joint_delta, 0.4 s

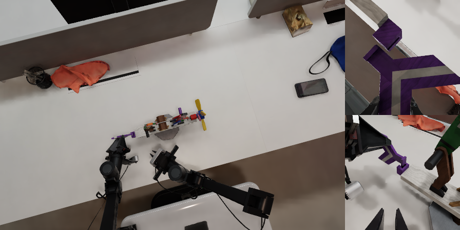R joints 56 102 61 17 15 6, 322 100 145, 69 58 -43, 65 -76 0, 14. L joints -4 88 36 31 14 142, 427 232 120, 87 -31 -39, -2 75 -66, 32. Camera 277 27 1353, 16 -4 -99, -26 -97 0

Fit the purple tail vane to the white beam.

R500500500500500500501 L500505492517506502468
